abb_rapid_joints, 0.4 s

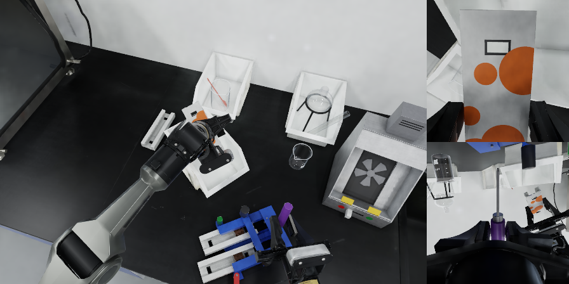R joints 23 101 -35 -5 -54 11, 400 -100 159, 88 47 -10, -46 88 10, 18. L joints -23 133 -133 21 63 109, 565 140 184, 63 11 -77, -56 75 -35, 47. Camera 171 -8 790, 51 16 -84, 30 -95 1
T_ROB_R: MoveAbsJ [22.9,100.9,-35.5,-5.1,-53.6,10.8], vmax, fine, tool0;
T_ROB_R: g_MoveTo 17.9;
T_ROB_L: MoveAbsJ [-22.6,132.8,-133.2,21.0,62.9,109.4], vmax, fine, tool0;
T_ROB_L: g_MoveTo 47.3;

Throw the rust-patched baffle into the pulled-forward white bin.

T_ROB_R: g_MoveTo 0.0;
T_ROB_L: MoveAbsJ [-22.6,132.8,-133.2,21.0,62.9,109.5], vmax, fine, tool0;
T_ROB_L: g_MoveTo 67.9;
